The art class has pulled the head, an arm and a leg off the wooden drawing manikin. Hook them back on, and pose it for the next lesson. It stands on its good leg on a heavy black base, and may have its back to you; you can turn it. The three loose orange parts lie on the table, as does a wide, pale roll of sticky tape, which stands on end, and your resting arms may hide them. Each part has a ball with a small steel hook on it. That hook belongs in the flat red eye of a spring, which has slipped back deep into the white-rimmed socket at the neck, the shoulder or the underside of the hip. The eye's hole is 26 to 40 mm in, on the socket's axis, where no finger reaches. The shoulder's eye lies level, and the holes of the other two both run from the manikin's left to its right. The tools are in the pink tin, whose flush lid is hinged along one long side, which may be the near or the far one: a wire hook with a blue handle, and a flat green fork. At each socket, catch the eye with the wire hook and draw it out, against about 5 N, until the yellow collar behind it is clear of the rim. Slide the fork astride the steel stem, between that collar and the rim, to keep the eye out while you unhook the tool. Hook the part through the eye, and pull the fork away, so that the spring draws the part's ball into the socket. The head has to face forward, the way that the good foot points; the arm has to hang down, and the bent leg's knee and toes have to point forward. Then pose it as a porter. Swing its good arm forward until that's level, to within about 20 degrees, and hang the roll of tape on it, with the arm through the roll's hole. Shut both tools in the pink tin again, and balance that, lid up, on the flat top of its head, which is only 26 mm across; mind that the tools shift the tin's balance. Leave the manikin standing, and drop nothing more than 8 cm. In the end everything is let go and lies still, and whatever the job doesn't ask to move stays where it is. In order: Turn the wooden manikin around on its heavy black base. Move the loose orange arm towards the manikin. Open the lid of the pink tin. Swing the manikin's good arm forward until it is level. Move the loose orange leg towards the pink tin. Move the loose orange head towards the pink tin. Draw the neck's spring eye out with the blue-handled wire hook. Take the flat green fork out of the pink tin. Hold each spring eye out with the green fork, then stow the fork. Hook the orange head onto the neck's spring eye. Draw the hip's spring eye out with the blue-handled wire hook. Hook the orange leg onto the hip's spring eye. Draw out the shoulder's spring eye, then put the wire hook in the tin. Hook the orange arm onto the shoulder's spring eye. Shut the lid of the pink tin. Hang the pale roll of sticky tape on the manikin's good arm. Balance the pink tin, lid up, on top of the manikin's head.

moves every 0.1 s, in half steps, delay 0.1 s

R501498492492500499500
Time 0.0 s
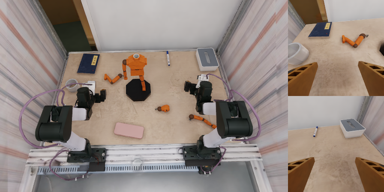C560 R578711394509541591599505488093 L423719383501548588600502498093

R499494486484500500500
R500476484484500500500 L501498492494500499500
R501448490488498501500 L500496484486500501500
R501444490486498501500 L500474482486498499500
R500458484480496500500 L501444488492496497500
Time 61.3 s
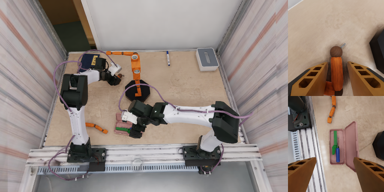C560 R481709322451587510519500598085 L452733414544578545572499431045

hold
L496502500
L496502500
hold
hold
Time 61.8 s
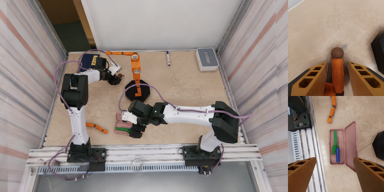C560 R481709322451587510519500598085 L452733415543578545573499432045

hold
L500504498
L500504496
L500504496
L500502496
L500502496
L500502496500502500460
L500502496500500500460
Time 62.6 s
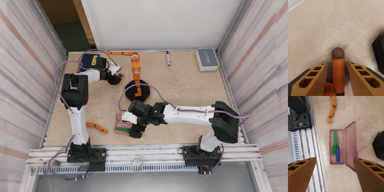C560 R481709322451587510519500598085 L452733415542578546574499432024

L500502496500500500477
L500502496500500500478
L500502498500500500478
L497480488494498497490
L496458480488496495490
R486484499493506511500 L499440472481490484490
R470466497488512523500 L502422464478484474490
R458448498482518536500 L502410458475478465490
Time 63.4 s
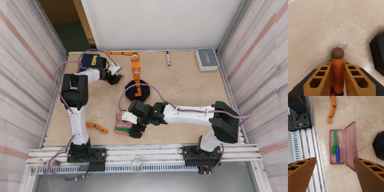C560 R481709322450586510520501598085 L452732413543580541575494435024

R450434497479520546500 L506400458478476460490
R450426499477522550500 L502398458478474456490
R458424502477522552500 L499406454476474455490
R465430507475524552500 L497416449474474455490
R471436507475524550500 L499420446472474455490
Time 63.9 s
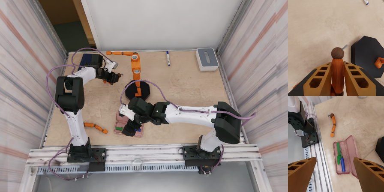C560 R472701323434575509530516594085 L453721406552577536581470449024

R473440509475524550476 L501418446472474455490
R475438512475524550476 L501414446474474455490
R477438514475524550487 L501412448474474455490
R478436516477526552500 L499414448474474455490
R480436516477526552500 L499416448474474455490
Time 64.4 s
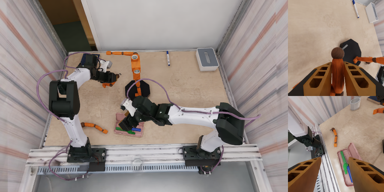C560 R468695326421560511539536585062 L453712397562571533578445471024

R484436517477526552500 L499418446474474455490
R486434521479526552500 L501418446474474455490
R487434525479528552500 L501418446474476455490
R489436525479528552500 L501418448474476455490
R491438525479528552500 L499420448474476455490
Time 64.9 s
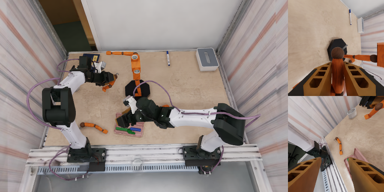C560 R464689328410540517540559570062 L453701389571562534566425498024

R495444526479528552500 L499420446474476455490
R497452526479530550500 L499420446474476453490
R497460526479530548500 L501418448474474453490
R497466526477530546500 L501418450476474453490
R500468524477528546500 L500418456478476456490
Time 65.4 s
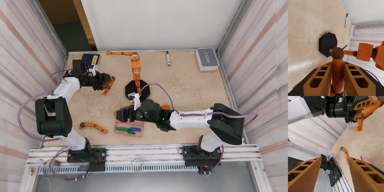C560 R463683333407522528535575557062 L453693380577553535548415522024

R500468518477526548500 L498416458482476456490
R502468516479526548500 L496418459482476456490
R506470517479526548500 L496420455480476456490
R509470513479526548500 L498420456482476456490
R509472511482524544500 L498424458484478460490
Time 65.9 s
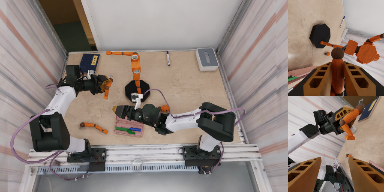C560 R462681338409505542523589540062 L453683371581542542520414547024

R511474507486518535500 L499436468491484469490
R512480505489514529500 L496442476495488473490
R512484503491512525500 L496450478496490478490
R510494497492510521500 L496456476498492480490
R511498495494506516500 L496458478504494484490
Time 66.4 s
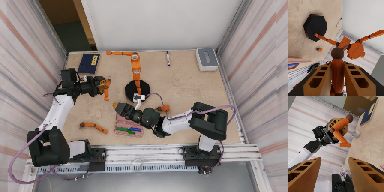C560 R461678339414494550512594532062 L453677367581536547503418558024

R511496495495506514500 L498460480508496485490
R511498495495506514500 L496462480507496487490
R507504493495504512500 L496462480507496487490
R507504493497504510500 L496462483511498491490
R507506493497502508500 L498464484513500493490
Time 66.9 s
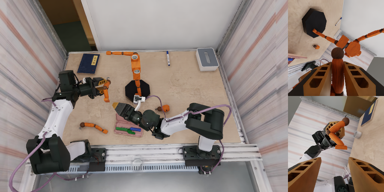C560 R461678339415491552508595529062 L452674364581533549496420560024

R505506490497500506500 L498468482515502493490
R505506490 L498470484515502495490
R505504490 L497472486515502495490
R507502493 L499474490515502495490
R507502493 L497474490515502495490
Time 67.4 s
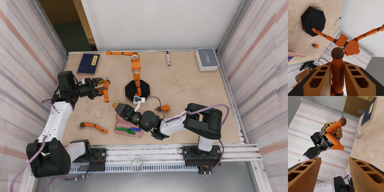C560 R461679339416491553507596528062 L452673363581532550494421560024

R507502493 L499474490514504497490
R507502493 L499472490514504497490
R507504493 L499476492514504497490
R506506497 L498484496510502499490
R504504498 L500494498
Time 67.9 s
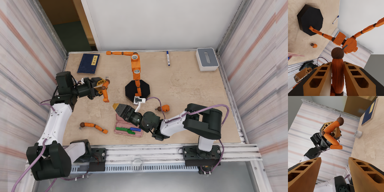C560 R462678338416489553506596528062 L452670362582528551493418557024

hold
hold
hold
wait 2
R483502510500500498500
R468502523502502496500
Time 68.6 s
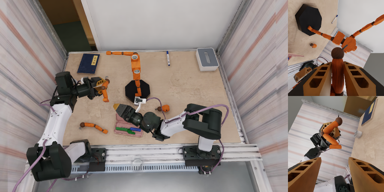C560 R462679338416490553506596528062 L452670362582527551493417555024

R455496532
R450482535
R465484529
R471492529
R473500527501502492500
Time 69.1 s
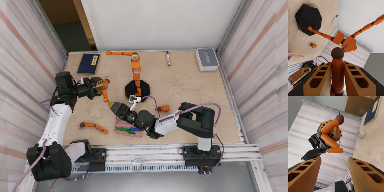C560 R456678341416487554504596528062 L452670362582527551493417555024

R476500524501500492500
R476500522501500492500
R478500522503500494500
R474500524503500494500
R480500520503500494500
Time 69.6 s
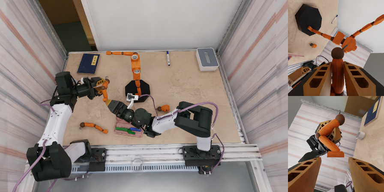C560 R452678343417488554504596528062 L452670362582527551493417555024

R482496520
R482492522
R478492524
R480496520
R484500515503498494500
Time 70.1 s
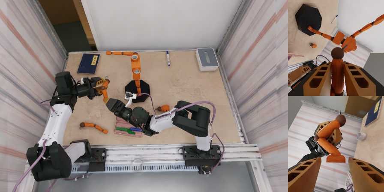C560 R450676345417487555504596529062 L452670362582527551493417555024

R489502511503498494500
R489502511503498494500
R489498511503498494500
R489498511503498494500
R491498509
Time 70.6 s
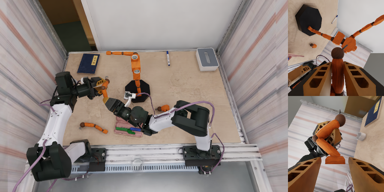C560 R450677346417487555504596528061 L452670362582527551493417555024

R493502505
R496504502
hold
hold
hold
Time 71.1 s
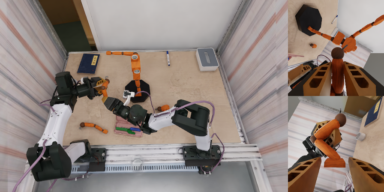C560 R448677346416489554507595529061 L452670362582527551493417555024

hold
hold
R502498500500500502492
R502498500500500502492
R502498500500500502484
R502498500500500502484
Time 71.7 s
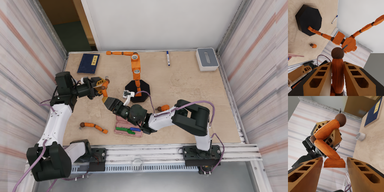C560 R448677347416489554507595529051 L452670362582527551493417555024

R502498500500500502484
R502498500500500502484
R502498500500500502484
R502498500500500502492
R502498500500500502492
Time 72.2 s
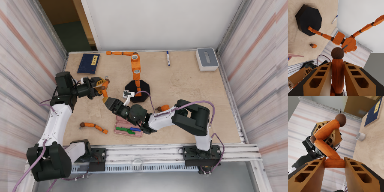C560 R448677347416489554507595529039 L452670362582527551493417555024

R502498500500500502492
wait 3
L500500500500500500516
L500500500500500500516
L500500500500500500515
hold
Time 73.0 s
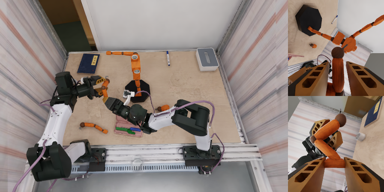C560 R449677347417489554507595530039 L452670362582527551493417555039

R500500496
hold
R498502496 L491502485498504500500
R498502496 L485502470496508500500
R498504496 L477496468496506498500
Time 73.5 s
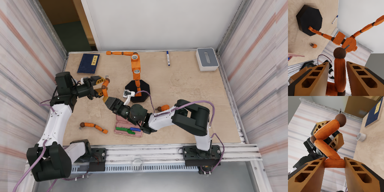C560 R449677347416488553506595530039 L451671361581528551494418556039

L475486467498506498500
R504496502 L477480472500506498500
R503494506 L480478476502508500500
R504494504 L484480478504508500500
R504494502 L486482481506510503500
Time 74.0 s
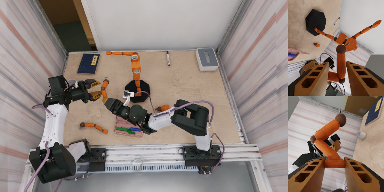C560 R448678346416489553506595529039 L446671357581530551495418557039

R502494502 L486490483503510506500
R502494500 L483494484503512508500
R500494500 L483498486503516514500
R500496500 L481502486504518520500
R500496500 L477506488503520528500
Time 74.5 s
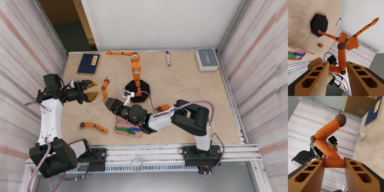C560 R448678347416489554506595529039 L442670355580536548504417555039

R500496500 L471514487504520537500
R500496500 L463518490504522543500
R500496500 L459520490501522546500
R500496498 L457520492501522548500
R500496500 L455520491501522548500
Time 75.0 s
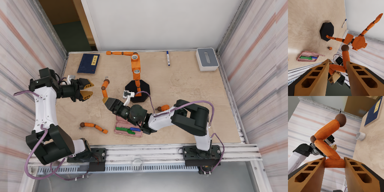C560 R448678347416489554506595529039 L436671355575552542531418548039

R500496500 L452522493501522548500
R500496498 L450522495499520548500
R500496500 L452522495499522548500
R500496500 L454522495499522548500
R500496500 L454522495499522548500
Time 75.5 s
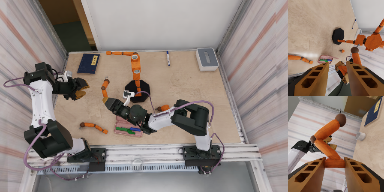C560 R448678347416489554506595529039 L427674355558573536563431537039

R500496500 L454522497499522548500
R500496500 L452520499501522548500
R500496500 L452518499501522548500
R500496500 L454518501501522550500
L451514505503522551500
